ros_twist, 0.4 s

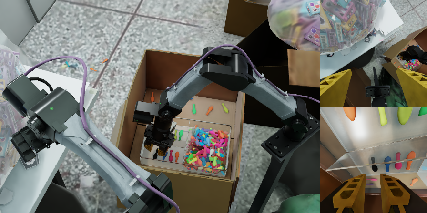R 292 22 -127, 0 22 -98, -89 -45 -10, 25. L 277 349 303, 46 -2 -89, 0 -100 2, 93. Camera -279 463 1094, 47 -38 -80, -63 -78 0

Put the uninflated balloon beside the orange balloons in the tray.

right_twist: {linear: {x: 0.000, y: 0.001, z: -0.002}, angular: {x: -0.01, y: 0.00, z: 0.00}}
right_gripper: {position: 0.026}
left_twist: {linear: {x: 0.000, y: 0.000, z: 0.000}, angular: {x: 0.00, y: 0.00, z: 0.00}}
left_gripper: {position: 0.093}
